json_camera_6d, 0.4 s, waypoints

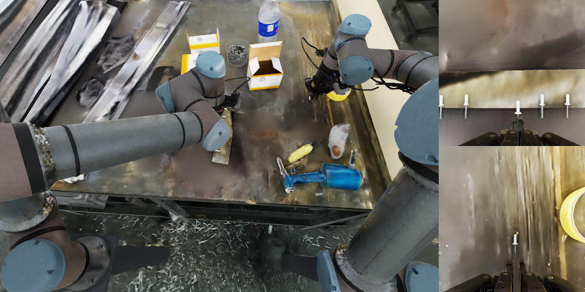R 394 -208 867, 2 44 90, 99 11 -8, 10. L -21 -78 811, 0 43 90, -19 89 -43, 1. Camera 757, -3 -44 -90
{"right": {"position": [0.394, -0.208, 0.867], "rotation": [0.140, -0.890, 0.434, 0.990, 0.115, -0.083], "gripper": 0.010}, "left": {"position": [-0.021, -0.078, 0.811], "rotation": [0.983, 0.166, -0.082, -0.185, 0.886, -0.425], "gripper": 0.001}}

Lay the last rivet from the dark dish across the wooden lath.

{"right": {"position": [0.395, -0.207, 0.867], "rotation": [0.137, -0.890, 0.434, 0.990, 0.113, -0.082], "gripper": 0.010}, "left": {"position": [-0.018, -0.077, 0.809], "rotation": [0.985, 0.156, -0.078, -0.174, 0.888, -0.427], "gripper": 0.000}}
